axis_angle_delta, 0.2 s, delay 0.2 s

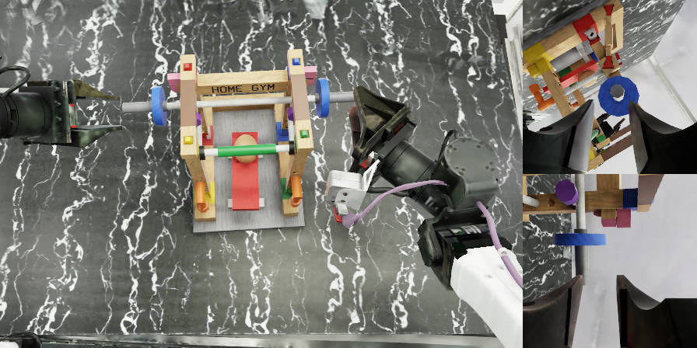R 384 -160 215, 66 74 -14, 19 1 98, 34. L 367 202 199, 46 -46 -76, 87 5 49, 33. Camera 61 -27 803, 34 0 -94, 4 -100 2

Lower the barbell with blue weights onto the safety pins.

right position: -1.1 -0.2 -2.2; rotation: -0.17 0.98 0.13 4.0; gripper: 3.4
left position: 0.2 -0.1 1.0; rotation: -0.79 -0.53 -0.31 1.9; gripper: 3.4
